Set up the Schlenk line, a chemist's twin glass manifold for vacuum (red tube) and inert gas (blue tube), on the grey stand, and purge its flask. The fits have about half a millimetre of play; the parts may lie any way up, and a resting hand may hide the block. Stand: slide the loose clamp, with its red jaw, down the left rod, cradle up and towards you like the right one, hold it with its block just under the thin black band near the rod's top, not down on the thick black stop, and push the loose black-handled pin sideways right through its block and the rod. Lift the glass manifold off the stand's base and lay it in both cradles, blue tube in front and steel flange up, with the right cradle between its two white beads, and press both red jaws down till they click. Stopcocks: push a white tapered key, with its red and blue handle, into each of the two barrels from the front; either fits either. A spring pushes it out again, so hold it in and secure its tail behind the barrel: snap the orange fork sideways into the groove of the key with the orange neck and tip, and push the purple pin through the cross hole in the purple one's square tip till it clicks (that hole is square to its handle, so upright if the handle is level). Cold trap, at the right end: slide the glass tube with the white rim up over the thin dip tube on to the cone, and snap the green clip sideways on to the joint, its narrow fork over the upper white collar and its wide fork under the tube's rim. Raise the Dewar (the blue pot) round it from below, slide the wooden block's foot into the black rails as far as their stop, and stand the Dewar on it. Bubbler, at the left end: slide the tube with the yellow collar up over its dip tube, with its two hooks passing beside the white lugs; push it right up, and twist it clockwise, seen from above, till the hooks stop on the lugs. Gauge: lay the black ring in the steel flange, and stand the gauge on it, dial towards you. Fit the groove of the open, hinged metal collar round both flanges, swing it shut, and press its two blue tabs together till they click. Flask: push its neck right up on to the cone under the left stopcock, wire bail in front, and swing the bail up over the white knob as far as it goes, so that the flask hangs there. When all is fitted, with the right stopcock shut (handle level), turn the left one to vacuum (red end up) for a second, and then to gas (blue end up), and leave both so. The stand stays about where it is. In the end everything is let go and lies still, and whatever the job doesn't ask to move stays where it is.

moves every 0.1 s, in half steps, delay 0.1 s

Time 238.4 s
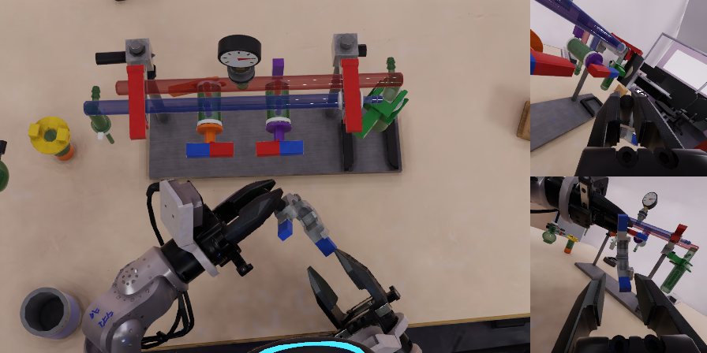C573 R516704285440477577576454545035e550706208 L504686302579490561549450429014e457709238

hold
hold
hold
hold
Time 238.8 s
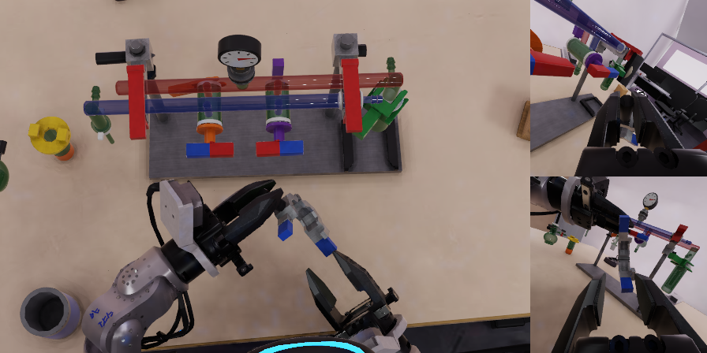C573 R515704285440476577577455546035e549706208 L504686302579490561549450429014e457709238

R491490513494502494500
R480478526487506489500
R484482523489506489500e488500499 Le500500500
R493492509493502493500e508500501 Le500500500
R487490515491502491500
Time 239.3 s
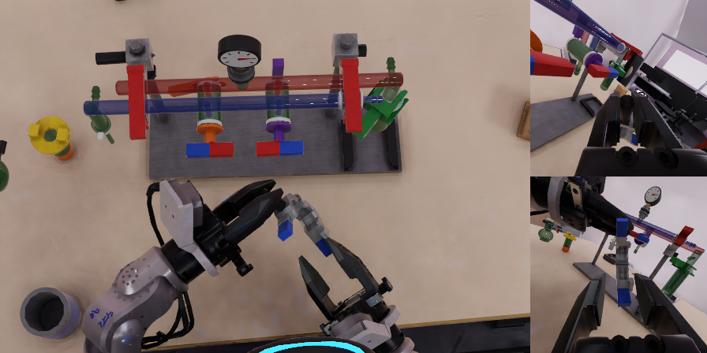C573 R513701288442483579576454546035e547706208 L504686302579490561549450429014e457709238

R489486515492504495500e501504508 Le500500500
R493490509e509502507 Le500500500
R487488515493502493500
R489486515494502496500e499508514 Le500500500
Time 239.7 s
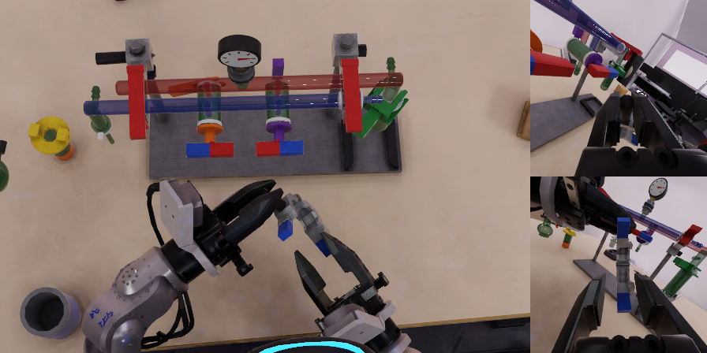C573 R512700290442489581575454547035e549706208 L504686302579490561549450429014e457709238

R493490509e507504511 Le500500500
Re521500508 Le500500500
R489486513494502494500
R489484515494502496500e496510520 Le500500500
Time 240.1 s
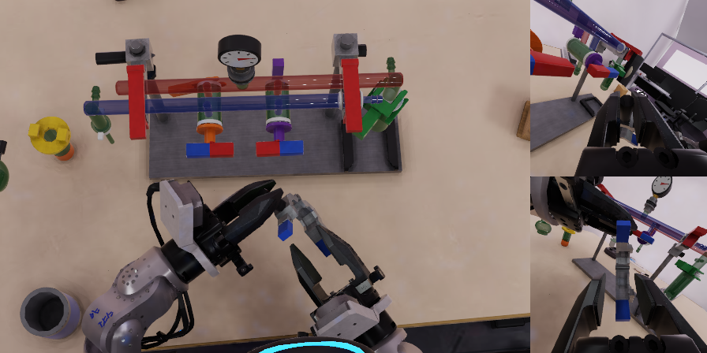C573 R510699292443493582574453548035e550707210 L504686302579490561549450429014e457709238

R493490509496504496500e505506516 Le500500500
Re521500510 Le500500500
Re523500510 Le500500500
R498496502e521500512 Le500500500
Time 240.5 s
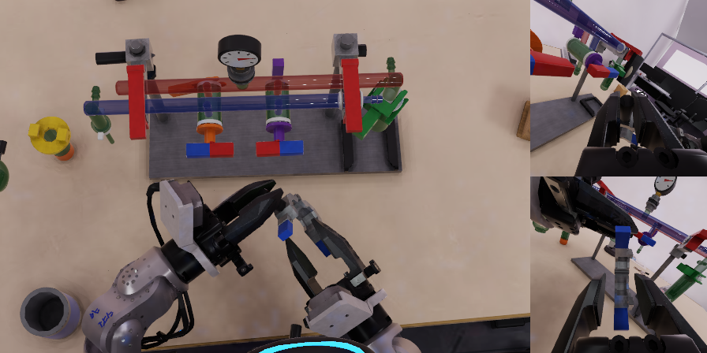C573 R509698293444497583574452548035e551708213 L504686302579490561549450429014e457709238

R489484515494502498500
R489486513494502496500
R497492508496502496500
R502506500
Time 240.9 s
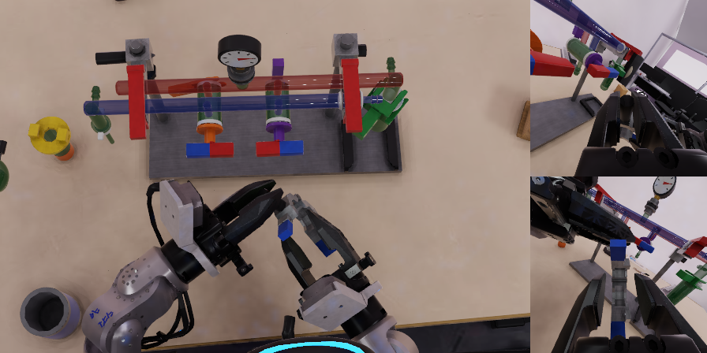C573 R508696295445499583574453548035e551709216 L504686302579490561549450429014e457709238

hold
hold
hold
hold
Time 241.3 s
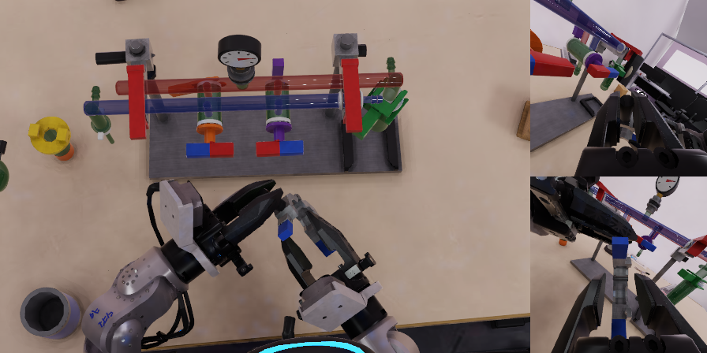C573 R508696295444499583573453549035e551709216 L504686302579490561549450429014e457709238

hold
hold
hold
R493498509
R489498517
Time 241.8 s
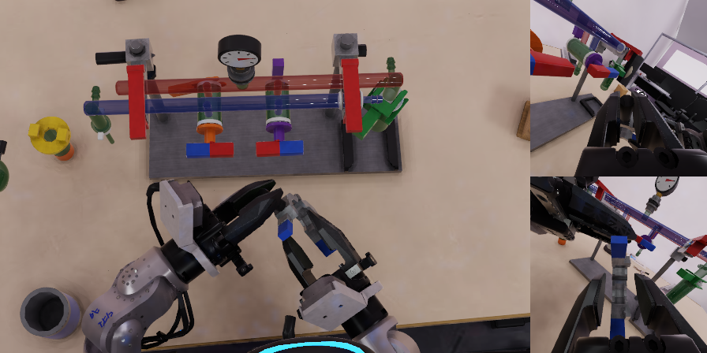C573 R508696295445499583573452548035e551710217 L504686302579490561549450429014e457709238

R489502513e494506520 Le500500500
R491506511
R491504513
R491502515
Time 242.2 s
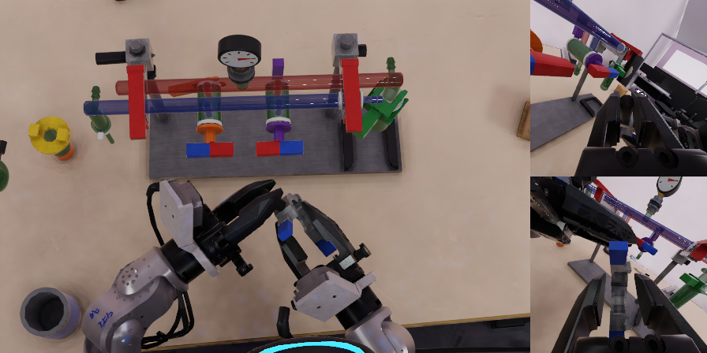C573 R506695298444499583573452548035e550711221 L504686302579490561549450429014e457709238

R493504509
R493504509
R491502511
R493502509e495502512 Le500500500
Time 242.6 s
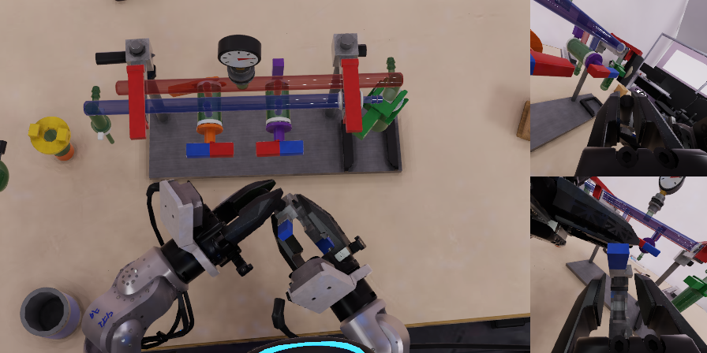C573 R505696300445499583573452548035e549711223 L504686302579490561549450429014e457709238

R493504509
R496502506
R498502504
hold
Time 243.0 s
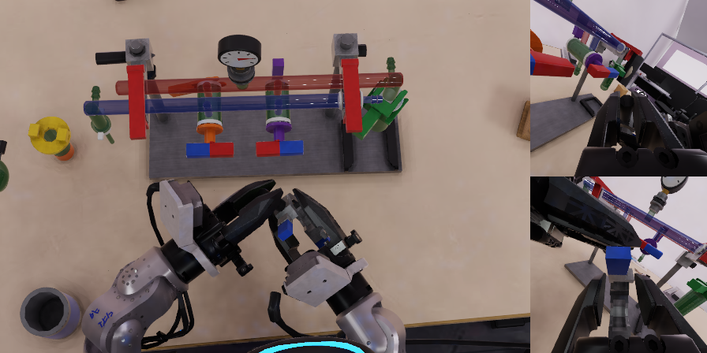C573 R504696301445499583573452548035e548712225 L504686302579490561549450429014e457709238

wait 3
R498498500500502500500
Re502500504 Le500500500
hold
R498496500
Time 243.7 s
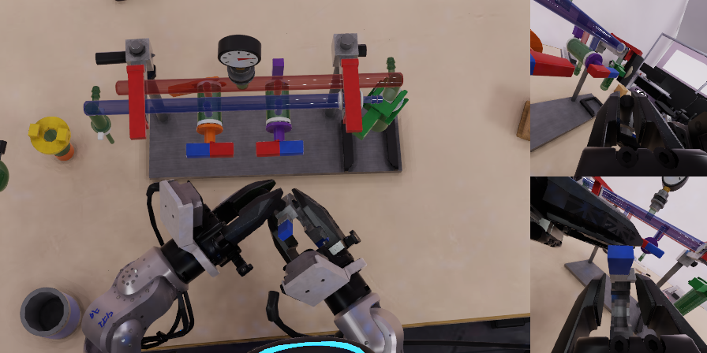C573 R504696301445500584574452548035e548712225 L504686302579490561549450429014e457709238

hold
hold
hold
R500500500500500500465
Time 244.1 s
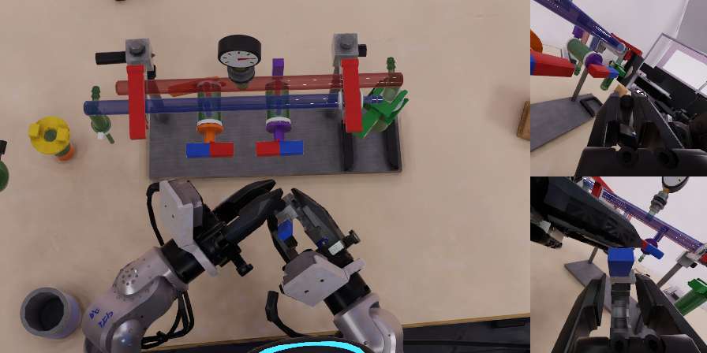C573 R504696301445500584574452548035e549712225 L504686302579490561549450429014e457709238

R500500500500500500465
R500500500500500500479
R500500500500500500479
R500500500500500500479
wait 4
L500500500500500500516
L502500500500500500516
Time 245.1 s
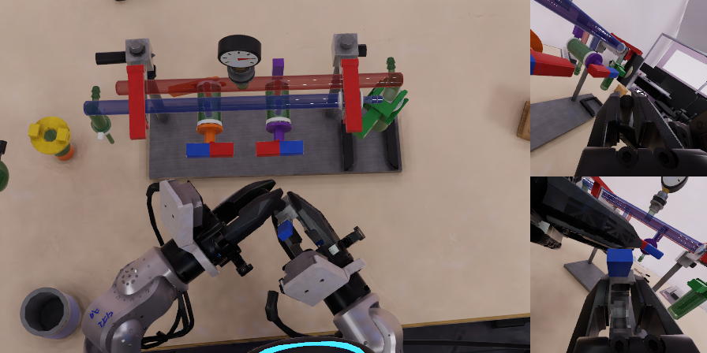C573 R504696301446500584574452548022e549712225 L504686302579490561549450429017e457709238

L502500500500500500512
hold
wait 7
R519498510504498496490 L487490493
R538498521509494491490 L473480488
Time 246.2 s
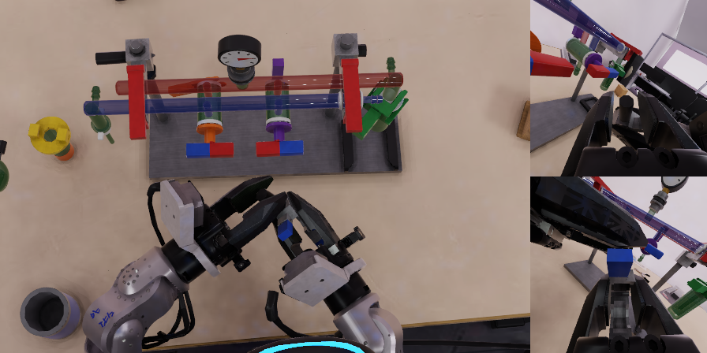C573 R504696301445499583573451548022e551712226 L504686302578490561549450429029e456708238

R565494537522488480490 L459470481500502500500
R583492547532482470490 L454466478500504502500
R566488533539480467490 L466478477509518519500
R537486515539480467490 L482488478516530531500
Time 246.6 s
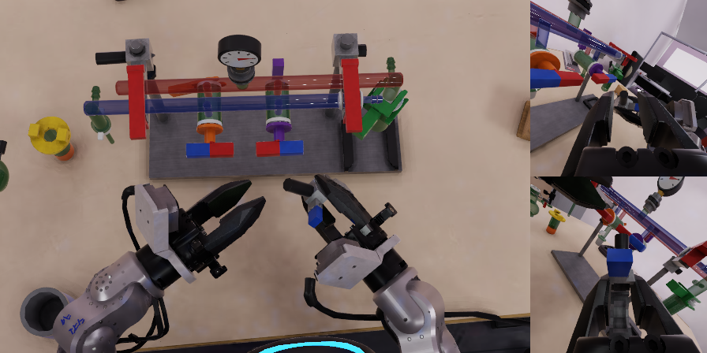C573 R515695308435496576557431545022e560709231 L497681299581493558549454426029e450704239

R487486485539482469490 L487498483517534539500
R456488468539482467490 L487504487517530541500
R439490459534486471490 L487506485514528545500
R437490457528488476490 L485506485514526549500
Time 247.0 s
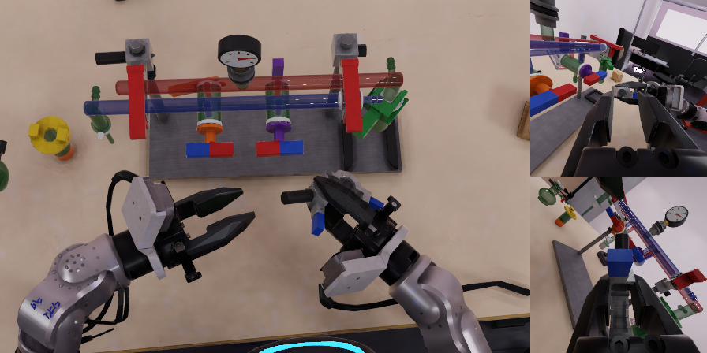C573 R511693304426494567540415536022e565707234 L496680296591507541541473413029e442696243

R458494473517494485490 L483506485512522555500
R479496488509500493490 L481506484509518557500
R496498500 L481506484508510555500
R502498502 L481506484508506555500
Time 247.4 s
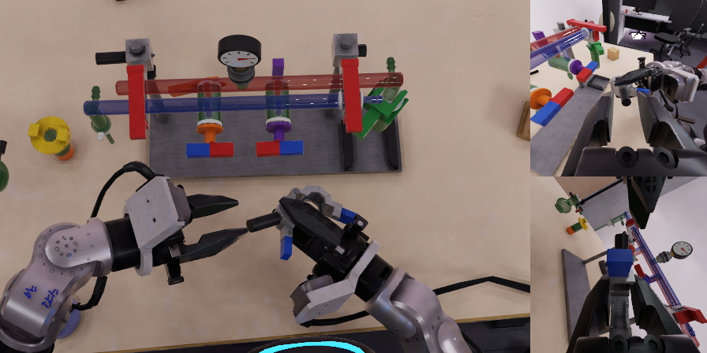C573 R503692299422494562530409529022e563708234 L494680292589535528532494406029e435684248

R506500504 L483504487504500544500
R506500506 L483504493501494536500
R506500506 L484504495500492524500
R507498507 L486500497500490520500
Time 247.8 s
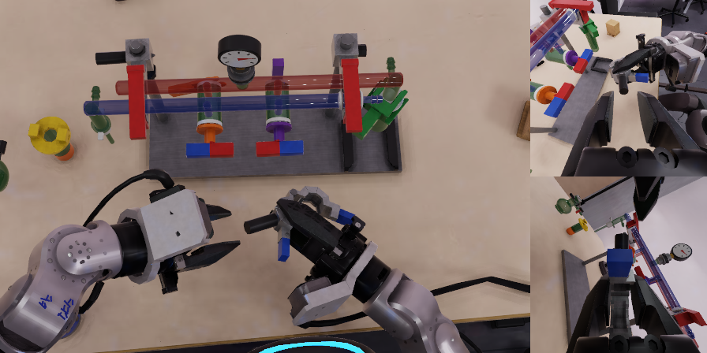C573 R503692298422494562530409529022e563708234 L492680289576558529530508405029e433673251

R507500507 L488498501499492510500
R506498504 L492496503498494504500e496486496
L491496507498494498500
L493492507
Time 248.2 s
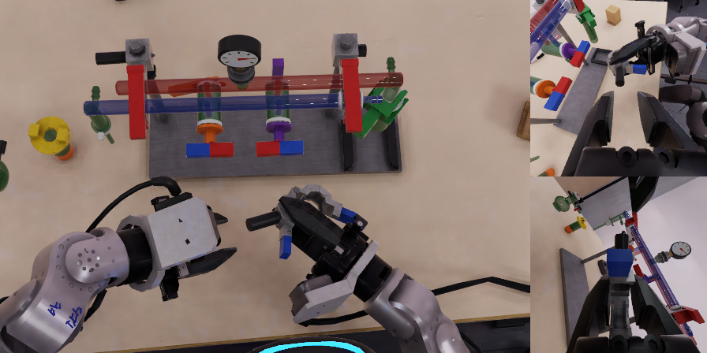C573 R503692299423494564530409528022e563708234 L491681288572563529530509405029e433671252

L493492509502496496500
L493490509502494498500
L495492508
L496496504
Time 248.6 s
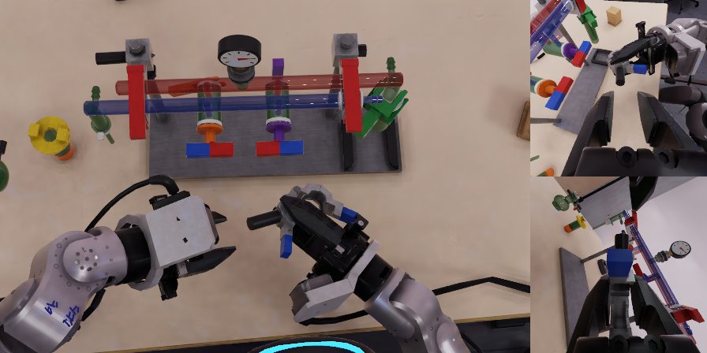C573 R503692299423494564531409528022e563708234 L491680289572562531532510406029e433670251

hold
hold
hold
hold
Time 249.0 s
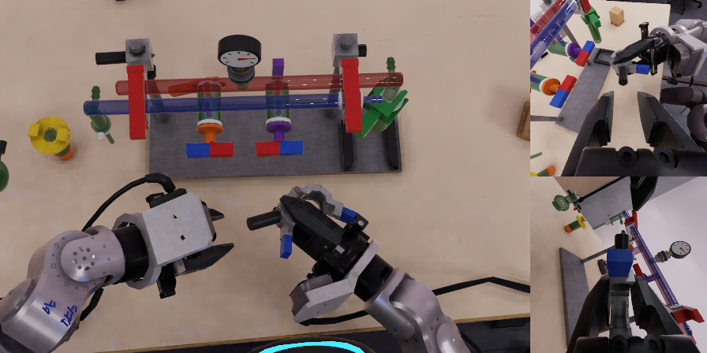C573 R503692299423494564530409528022e563708234 L490680289572562531533510406029e433671251

L513510507
L527522512
L535532515
L531534515
L523528512e507506511
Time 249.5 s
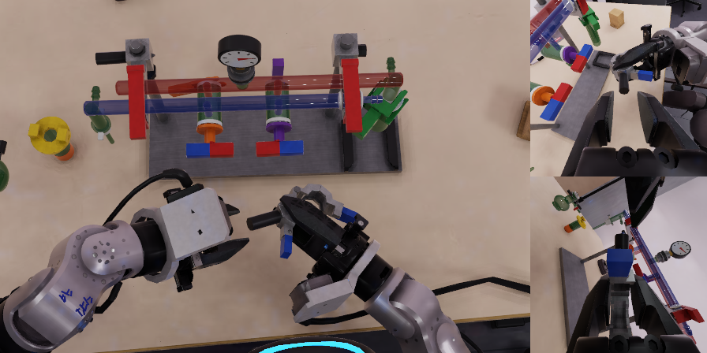C573 R503692299423494564530409528022e563708234 L496684291573561531532509406029e435673255

L519522510500500500500e504502504
L517518507
L520514506
L516514505
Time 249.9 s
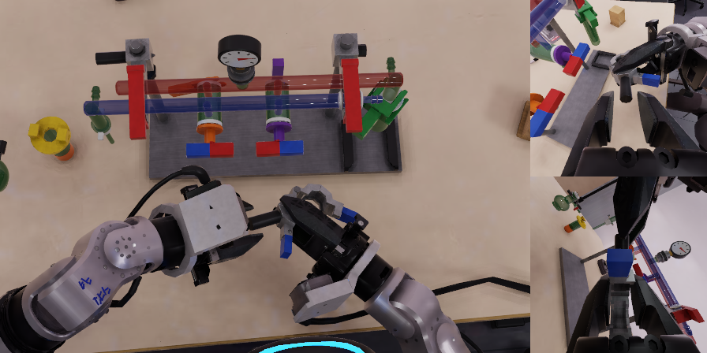C573 R503692299423494564530409528022e563708234 L499687293573561531532509406029e437674257

L512512505
L512510505
L511510507
L512508505
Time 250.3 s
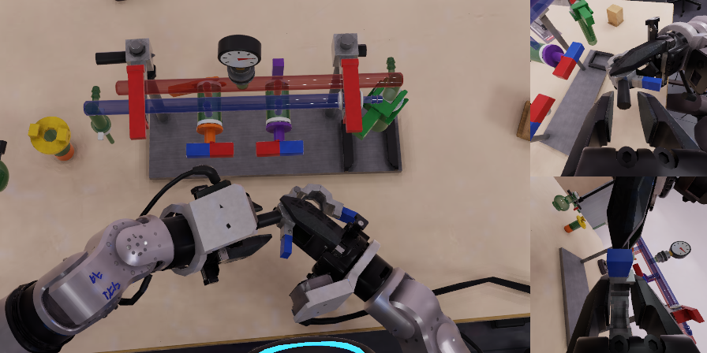C573 R503692299423494564530409528022e563708234 L500689293573561530532508406029e438676258

L506504504
hold
hold
hold
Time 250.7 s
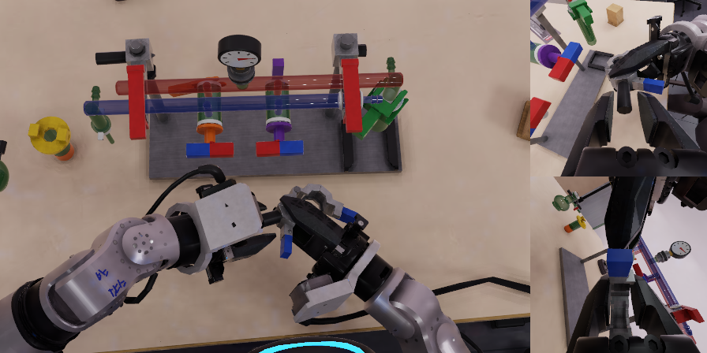C573 R503692299423494564530409528022e563708234 L501690294573561530532508406029e439676258

hold
L504500500504500502500
hold
hold
hold
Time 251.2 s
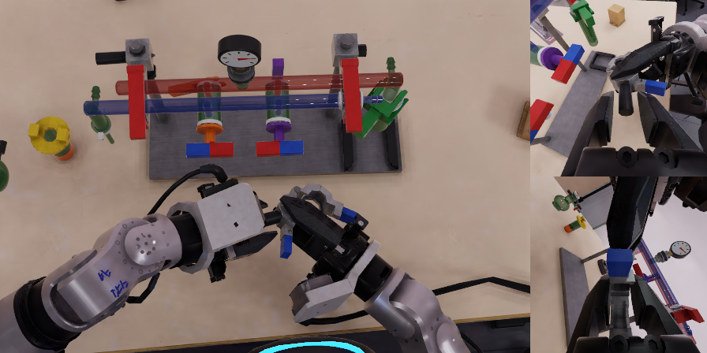C573 R503692299423494564530409528022e563708233 L502690294572561532533510406029e439676259

hold
hold
L500500498500500500472
L500500500500500500472
L500498500500502500486
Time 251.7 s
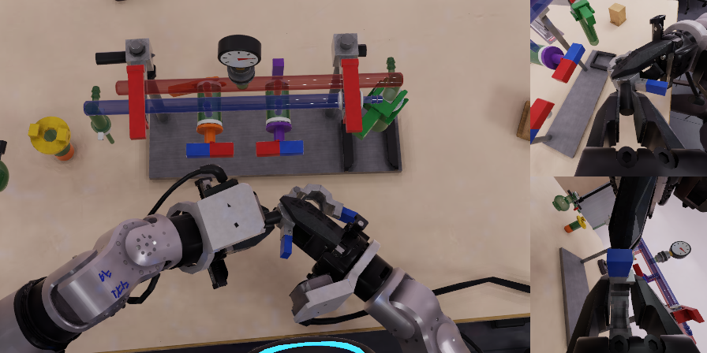C573 R503692299423494564530409528022e563708233 L501690294572561532533511406015e439676259

L500498500500502500486
L502500498500502500486
hold
hold
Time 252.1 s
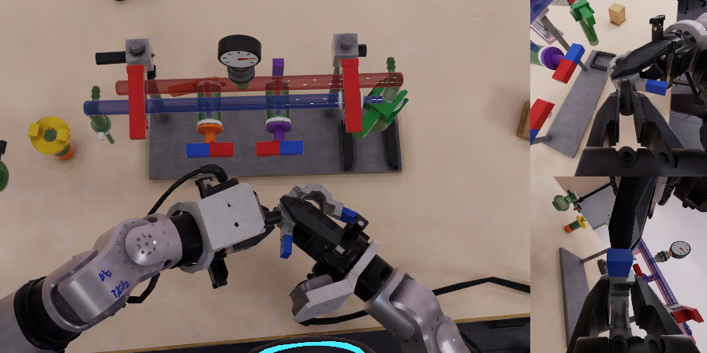C573 R503692299423494564530409528022e563708233 L501690294572561532533511406015e439676259

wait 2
R500502500500500500514
R500502500500500500514
R500502500500498500511
L498496506
L498498506
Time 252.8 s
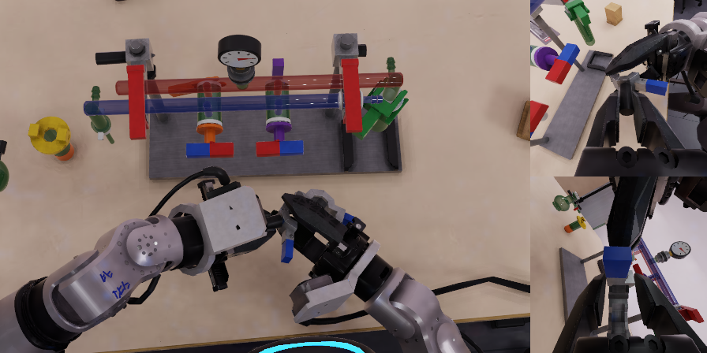C573 R503692299423494563530409528034e563708234 L502690293573562530531510405015e439676259

L498498504
L498498504
hold
hold
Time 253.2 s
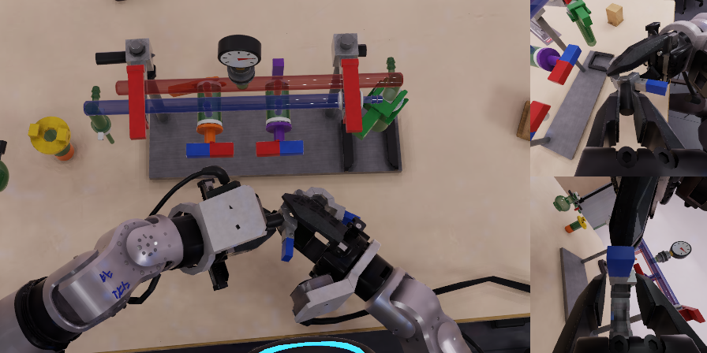C573 R503692299423494563530409528034e564708233 L502690294573561531531510406015e439676259

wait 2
R517502485
R534502471
R543500463
R537494467
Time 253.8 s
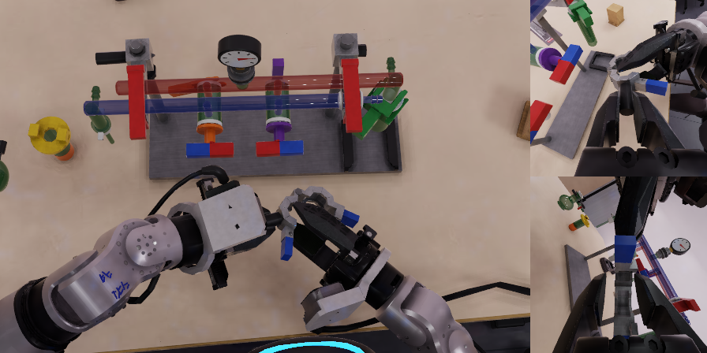C573 R508694295423495563529409529034e567706229 L502690294572561531532511406015e439676259

R530494472
R519494483
R515494485
R515498485
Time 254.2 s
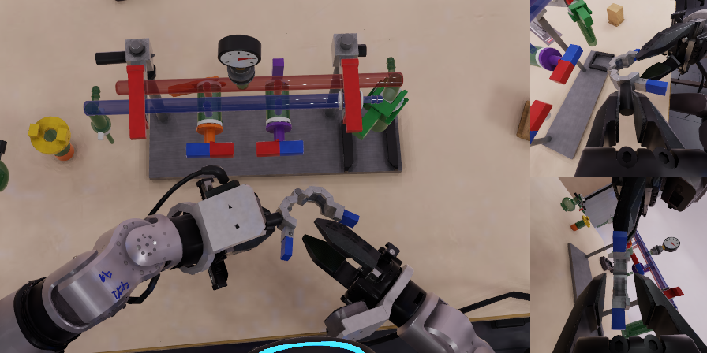C573 R512693292423494563530409528034e570703224 L502690294572561531532511406015e439676259

R515500485
R513498487
R513498487
R515500487
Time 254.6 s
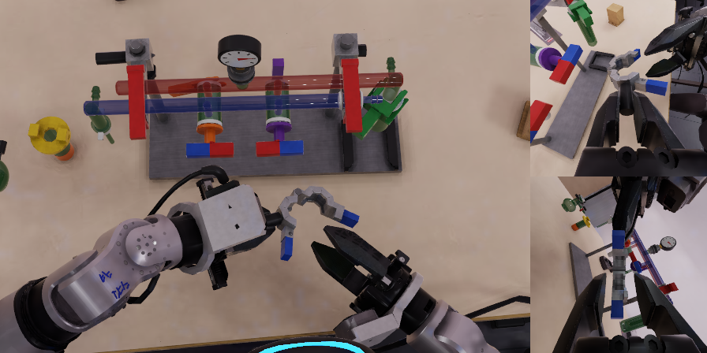C573 R515693290423494563530409528034e572702222 L502690294572561531532511406015e439676259

R513500489
R509500493
R504502496
R502502498
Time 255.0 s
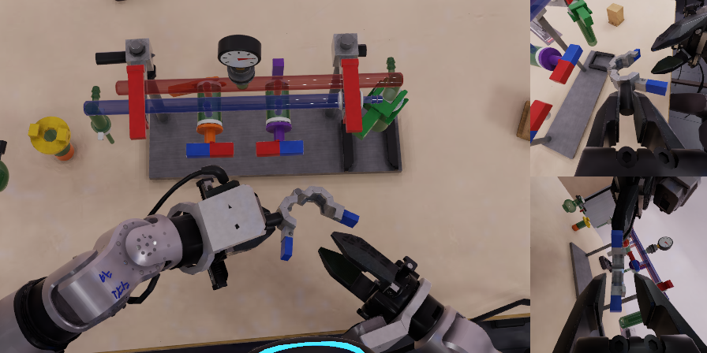C573 R517693288422493563530409527034e573700220 L502690294572561531532511406015e439676259

R502504498
R502504498
R502504498
hold
